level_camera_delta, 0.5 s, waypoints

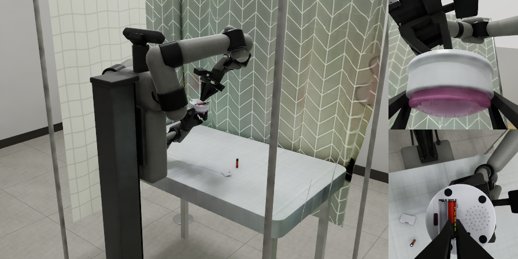R 37 509 1779, -50 84 -21, -57 -14 81, 5. L 24 556 1783, 47 -76 -45, -70 -2 -71, 79. Camera 824, 0 34 94, 100 0 0

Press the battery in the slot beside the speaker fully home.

R500514500500500500501 L501497504500499500487
